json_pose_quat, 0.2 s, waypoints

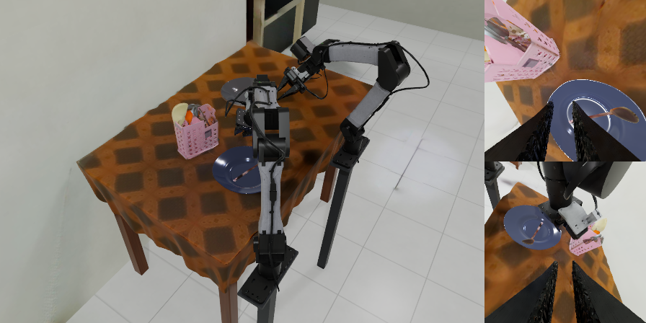R 275 -204 220, 38 80 -46, 85 -10 52, 23. L 332 -41 133, 51 0 -86, -70 -57 -42, 30. Camera -258 837 983, 40 -61 -68, -84 -55 0
{"right": {"position": [0.275, -0.204, 0.220], "rotation": [0.129, -0.547, -0.658, -0.501], "gripper": 0.023}, "left": {"position": [0.332, -0.041, 0.133], "rotation": [0.123, -0.855, 0.444, -0.237], "gripper": 0.030}}

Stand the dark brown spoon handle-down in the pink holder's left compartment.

{"right": {"gripper": 0.024}, "left": {"position": [0.302, -0.034, 0.123], "rotation": [0.147, -0.808, 0.551, -0.152], "gripper": 0.031}}
